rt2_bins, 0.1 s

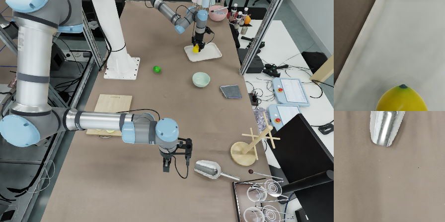R 416 -835 199, 1 -1 -100, -5 -100 1, 88. L 627 224 48, 0 0 -100, 66 -75 1, 61. Camera 424 -1105 1016, -3 56 -83, 100 5 0

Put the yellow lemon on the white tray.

0 128 128 128 128 128 128 0 128 128 127 128 128 128 193
